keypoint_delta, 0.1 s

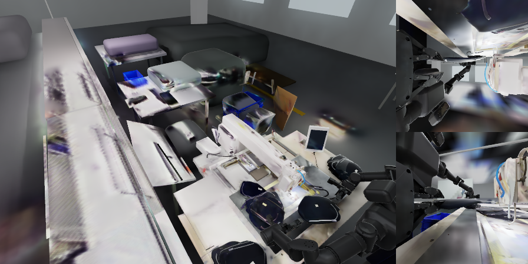R 1031 1383 827, -78 -2 -62, -2 100 0, 10. L 696 1341 656, 91 0 41, 0 -100 0, 37. Camera 1529, 0 64 77, 100 0 0

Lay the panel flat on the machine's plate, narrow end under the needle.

R529515465477517532479496532 L500500500500495500500504500
